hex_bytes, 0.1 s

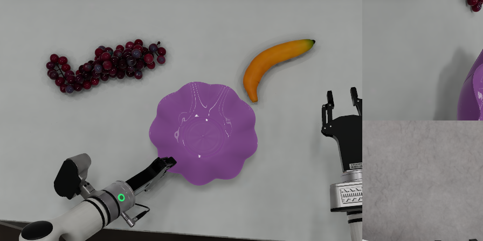R 290 806 306, -8 -2 100, 97 -23 8, 35. L -22 952 216, 60 58 54, 44 -81 39, 4. Camera 984, 0 95 31, 100 0 0

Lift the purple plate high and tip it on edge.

8247E97E582480E7FF76C7F88AC7927F87FB7FCFFF
